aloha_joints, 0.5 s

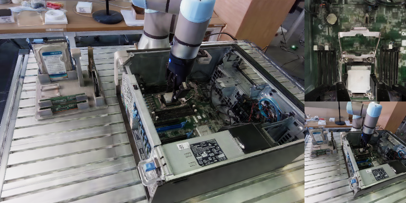R joints 60 -97 143 -136 -91 60, 340 -46 51, 0 0 -100, 100 2 0, 42. Camera 757 -307 504, -63 29 -72, 30 95 12
[1.044, -1.694, 2.496, -2.375, -1.584, 1.040, 0.48]

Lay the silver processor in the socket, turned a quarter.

[1.043, -1.668, 2.514, -2.420, -1.583, 1.040, 0.01]
